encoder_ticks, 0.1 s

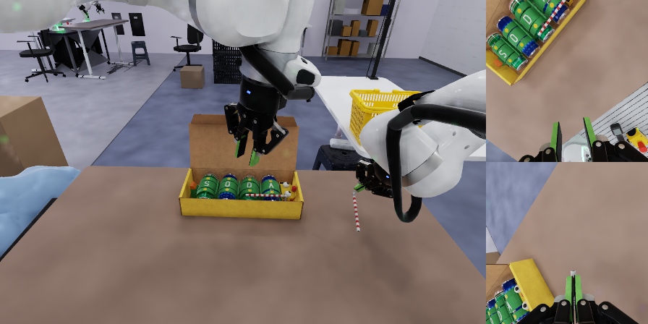R joints 7 -9 7 -151 56 173 4, 522 -331 113, 53 20 -82, -52 -69 -50, 5. L joints -4 1 -49 -97 10 94 -13, 364 1 307, 7 15 -99, -61 -78 -16, 34. Camera -113 2 595, 84 1 -54, 2 -100 1
2126,1940,2131,328,2688,4015,2093,5,1999,2064,1489,939,2162,3113,1896,34

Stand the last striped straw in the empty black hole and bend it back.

2208,1894,2146,311,2886,4019,2117,0,1999,2064,1489,939,2162,3113,1896,34
